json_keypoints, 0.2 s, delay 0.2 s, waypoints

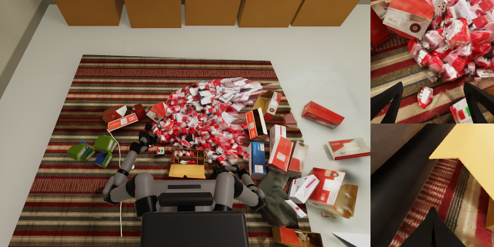R 230 -177 62, -33 82 -48, 93 37 -1, 0. L 507 228 180, 67 -24 -70, -34 -94 0, 82. Camera -92 9 1460, 47 -1 -88, -1 -100 1
{"right": {"points": [269.7, -275.3, 118.9, 221.1, -181.1, 61.8, 239.6, -173.7, 61.7]}, "left": {"points": [425.7, 257.1, 264.1, 489.4, 180.4, 180.0, 523.9, 276.5, 180.5]}}

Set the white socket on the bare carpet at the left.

{"right": {"points": [269.0, -274.9, 118.9, 220.5, -180.6, 61.9, 239.1, -173.2, 61.8]}, "left": {"points": [324.1, 339.8, 240.5, 387.0, 263.3, 156.4, 421.2, 356.9, 155.9]}}
